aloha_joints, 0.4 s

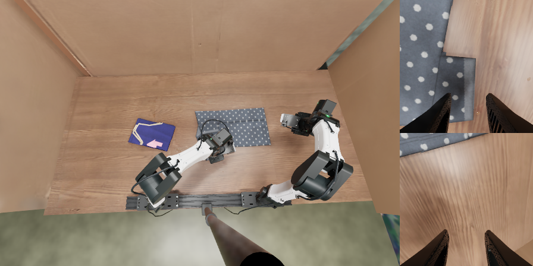R joints -32 99 72 -44 -10 -107, 352 -436 119, 39 -7 -92, 89 -22 39, 39. L joints -51 105 66 -39 5 25, 222 -42 51, 5 -23 -97, -97 -24 1, 39. Camera 29 39 930, 33 0 -94, -2 -100 -1
[-0.893, 1.836, 1.152, -0.686, 0.080, 0.430, 0.42, -0.551, 1.731, 1.263, -0.761, -0.174, -1.860, 0.42]

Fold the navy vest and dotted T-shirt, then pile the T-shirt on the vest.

[-0.896, 1.848, 1.145, -0.668, 0.079, 0.428, 0.28, -0.551, 1.729, 1.263, -0.757, -0.174, -1.860, 0.44]
